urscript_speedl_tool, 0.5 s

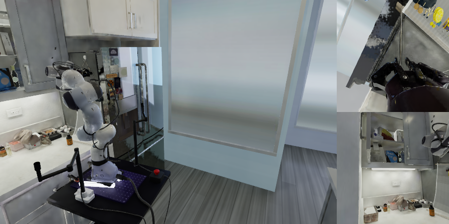R -668 196 1661, 54 16 83, -77 49 41, 34. Camera 826, 0 31 95, 100 0 0

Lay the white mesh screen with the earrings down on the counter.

speedl(in_tool([0.001, -0.001, 0.026, -0.01, 0.00, 0.00]), a=5)
rq_move(156)
